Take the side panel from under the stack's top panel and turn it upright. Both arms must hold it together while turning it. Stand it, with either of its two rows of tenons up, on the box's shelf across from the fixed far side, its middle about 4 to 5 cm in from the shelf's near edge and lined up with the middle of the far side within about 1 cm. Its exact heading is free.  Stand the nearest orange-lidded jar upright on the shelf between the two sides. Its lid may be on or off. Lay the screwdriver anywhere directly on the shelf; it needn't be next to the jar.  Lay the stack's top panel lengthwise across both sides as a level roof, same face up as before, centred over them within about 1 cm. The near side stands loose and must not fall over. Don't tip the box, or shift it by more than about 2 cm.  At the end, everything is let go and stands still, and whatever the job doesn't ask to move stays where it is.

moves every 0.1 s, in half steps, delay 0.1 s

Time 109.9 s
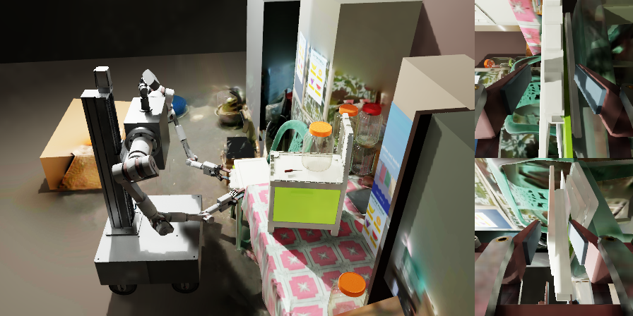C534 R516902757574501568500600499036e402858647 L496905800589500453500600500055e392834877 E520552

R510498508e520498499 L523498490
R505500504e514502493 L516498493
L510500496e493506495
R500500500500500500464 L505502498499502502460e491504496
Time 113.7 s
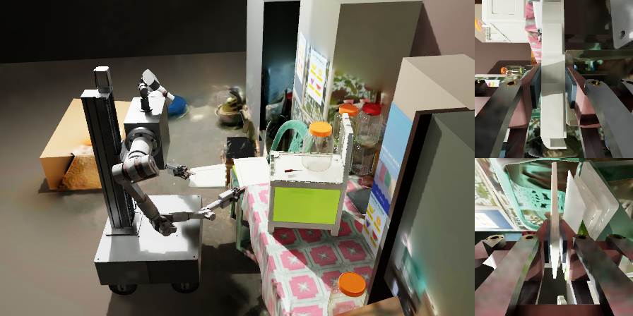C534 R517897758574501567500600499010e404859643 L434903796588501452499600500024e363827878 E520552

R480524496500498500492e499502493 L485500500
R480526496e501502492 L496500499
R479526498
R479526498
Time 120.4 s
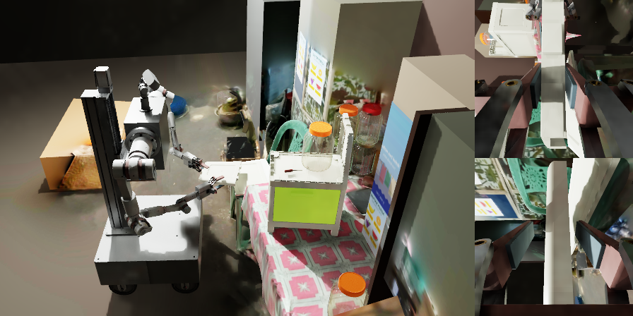C534 R484888766575502566498600499054e374856646 L458888794577501436498600500024e382815892 E520552

R504500501502500501460
R500500500502500501460
R500500500500500500477
R500500500500500500478
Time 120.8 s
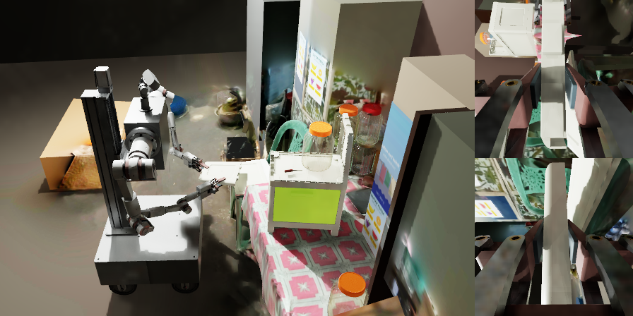C534 R486889766576502565498600499024e376857646 L458888794577501436498600499024e382815892 E520552

R499500502500500500478
R500502500500500500478
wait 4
R500490500500498496490 L501494498501500496490
R501482498500498494490 L499488497500500494490
R501462496501496487490 L500474494502498486490
R501446496501496481490 L499462491501496481490
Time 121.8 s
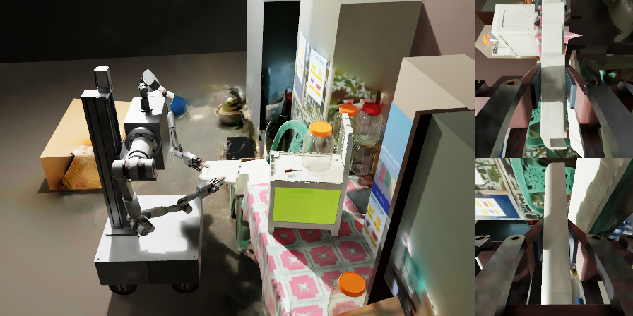C534 R486885766575499566502600500024e377857645 L458886793577498436502600500024e381815892 E520552

R502426494503494475490 L501448487503492475490
R503412493504492469490 L502438486504492469490
R504404491503492467490 L500434483504492467490
R504402491503492467490 L504432484503490467490e503518488
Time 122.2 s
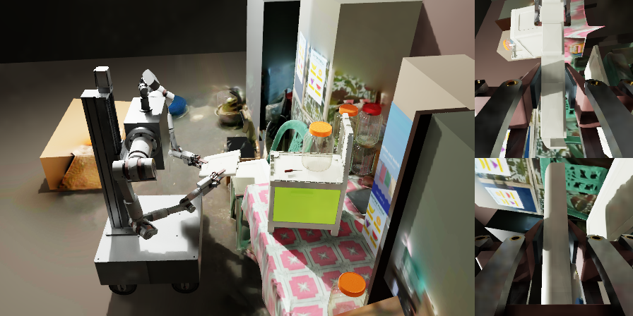C534 R487869765570483569521598503024e381859639 L458874790578484439522598503024e378818889 E520552

R501400492503490467490e556512458 L506430485503490467490e511518489
R502400490503490467490e562510458 L509428484505492467490
R501398492503492465490 L510426485505492465490
R501400492503492465490 L510428485503492467490
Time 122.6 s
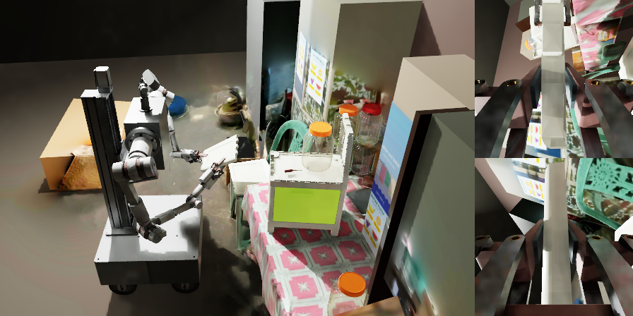C534 R487846763558465573545589507024e392861631 L459858787576466444545589507024e379821887 E520552

R501400492503492467490 L512428486503492467490
R501398492503492467490 L514426486503492465490e532516491
R499396491503492465490 L517424485503490465490e541514495
R499398491503490465490e588488473 L517422485503492467490
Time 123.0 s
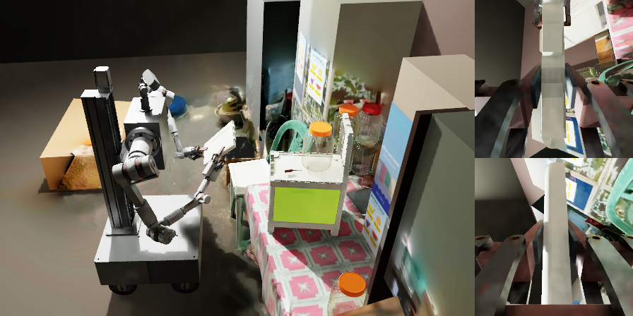C534 R487825761543450575565575513024e406861626 L462843784568449447565575513023e381825885 E520552

R499398491503490467490e594484475 L517422485503492467490
R499398493503492467490 L520420489503492467490
R497396492503492465490 L520418489503492465490e548504498
R497398490503492465490 L520418489503492465490e558500500
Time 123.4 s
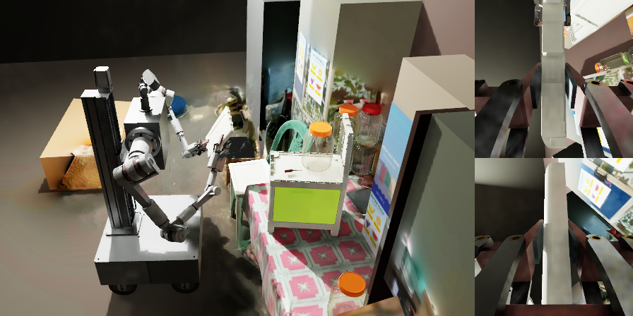C534 R487802759524439576581555519024e424858622 L465826781556434450581555519024e387827883 E520552

R497398490503492467490 L522416487503492467490
R497396492503492467490 L522414489503490467490
R495396491503490465490 L522412489503490465490
R495398491503492465490e601440495 L523412490503492465490e568488502
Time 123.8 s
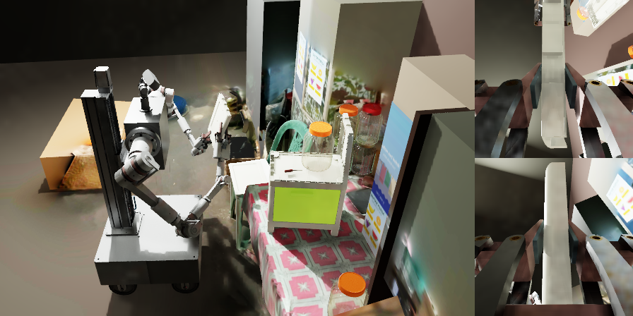C534 R486781757503434575591533526024e443850620 L470809779541423451591533526024e397827883 E520552

R495400491503492467490 L525412491503492467490e576480505
R494402493503492467490 L523410490503492467490
R496418494502494473490 L517424494503494471490
R496432494503494477490 L515438495503494477490
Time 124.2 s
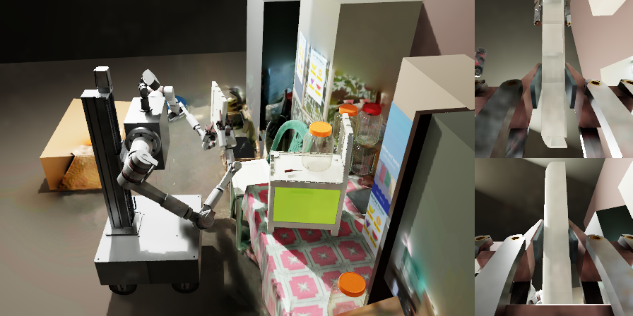C534 R485760755483434573594510531024e461837620 L474791777525417451594510531024e409825882 E520552

R498456495502496484490 L510458496502496486490e543478505
R501472498499498491490 L507472499500498489490e540476507
R500488500 L504486500
Re495504507
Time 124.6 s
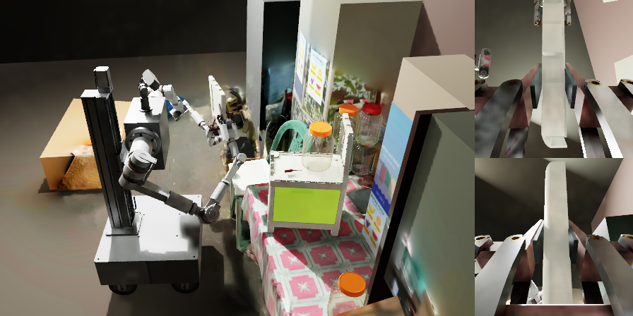C534 R484752754474436572594500534024e468831621 L476783776517415451594500534024e416822883 E520552

Re493508508
hold
hold
hold
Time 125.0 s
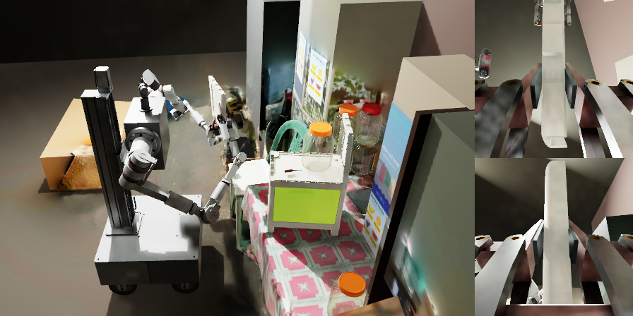C534 R484752754474436572594500534024e468831621 L477783776517415451594499534024e417821883 E517550

E362417
E362417
E404460
E471494
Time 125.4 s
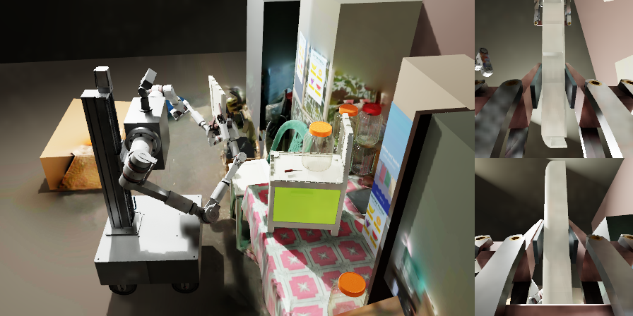C534 R484751754474436572594500534024e468831621 L477783776517415451594499534024e417821883 E498536

hold
hold
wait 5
L500500500500500500506
hold
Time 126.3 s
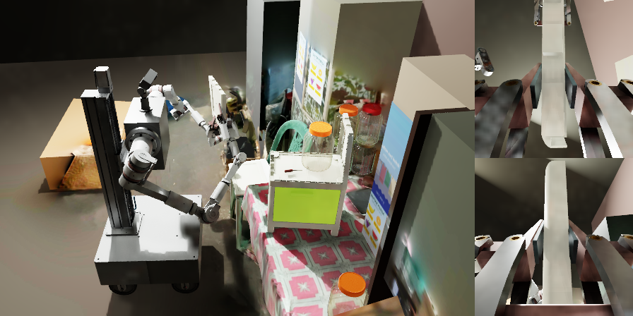C534 R484751754474436572594500534024e468831621 L477783776517415451594499534024e417821883 E493535

hold
hold
hold
L500500500500500500514
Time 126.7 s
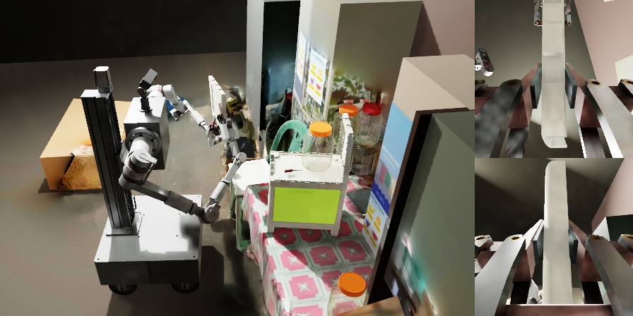C534 R484751754474436572594500534024e468831621 L477783776517415451594499534024e417821883 E493535

L500500500500500500513
L500502500500502502510
hold
hold
